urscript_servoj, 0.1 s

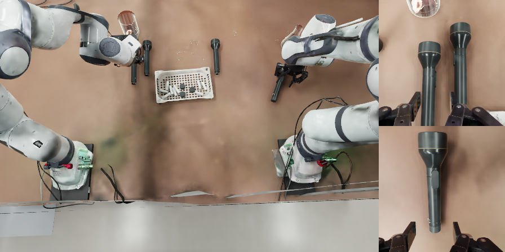R joints -8 -13 16 -163 14 141 18, 307 -473 97, -18 7 -98, -39 -92 0, 56. L joints -28 12 -1 -141 72 168 -99, 448 249 84, 42 -2 -91, 2 -100 3, 47. Camera -232 -19 1112, 31 0 -95, -3 -100 -1
servoj([-0.1349, -0.2194, 0.2710, -2.8465, 0.2472, 2.4591, 0.3128]) # right
rq_move(91) # right
servoj([-0.4966, 0.2117, -0.0158, -2.4669, 1.2606, 2.9391, -1.7355]) # left
rq_move(120) # left

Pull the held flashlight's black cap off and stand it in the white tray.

rq_move(92) # right
servoj([-0.4925, 0.1574, -0.0300, -2.5144, 1.2063, 2.9032, -1.6768]) # left
rq_move(121) # left
